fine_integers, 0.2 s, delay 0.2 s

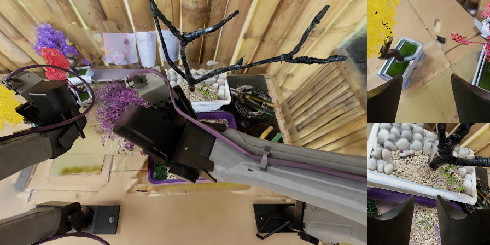R 295 9 177, 94 -5 -35, 12 -88 45, 30. L 318 437 110, 49 83 -25, 84 -53 -11, 65. Camera 66 6 547, 42 0 -91, -1 -100 -1
29499,904,17674,22910,5248,15719,3044,31839,43743,11006,-18445,-9186,-13433,6486

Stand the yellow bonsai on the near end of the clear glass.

26870,-1719,18860,25066,4463,17663,3096,29798,45803,8638,-16306,-10390,-13254,6400
